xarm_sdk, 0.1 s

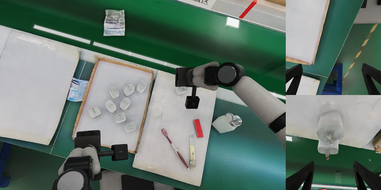R 550 -178 106, 32 -3 -95, 9 100 0, 59. L 302 179 148, 0 0 -100, -100 1 0, 89. Camera 304 88 796, 26 -13 -96, -10 -99 11
right.set_servo_cartesian([550.0, -178.1, 105.9, -179.8, 18.6, 174.6])
right.set_gripper_position(560)
left.set_servo_cartesian([301.6, 178.7, 148.3, 179.8, 0.0, -90.9])
left.set_gripper_position(841)

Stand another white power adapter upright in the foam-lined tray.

right.set_servo_cartesian([557.5, -184.2, 105.7, -179.4, 19.5, 173.9])
right.set_gripper_position(566)
